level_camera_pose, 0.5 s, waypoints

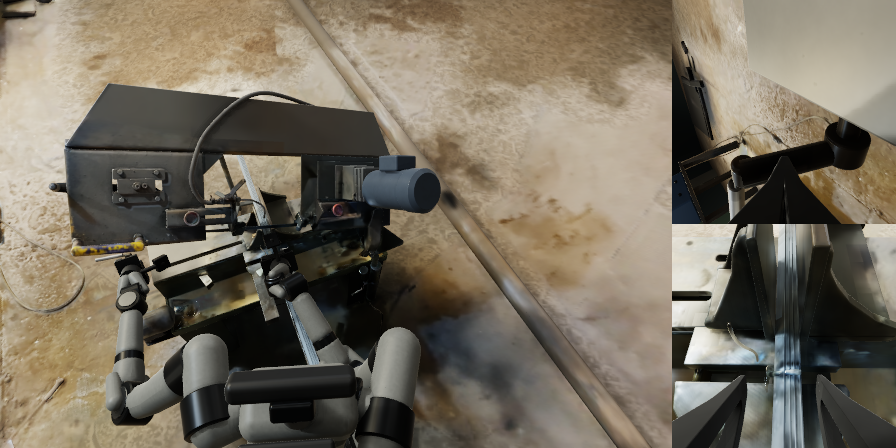R -182 1097 597, -31 58 75, 93 0 38, 43. L -637 1133 581, -37 62 69, 24 78 -57, 0. Camera 1725, 1 84 55, 100 -1 0
R454774399469558575593500538043 L341783395463562569524578443000

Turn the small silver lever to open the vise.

R454774399469558575593500538044 L339785399462561569523579443000
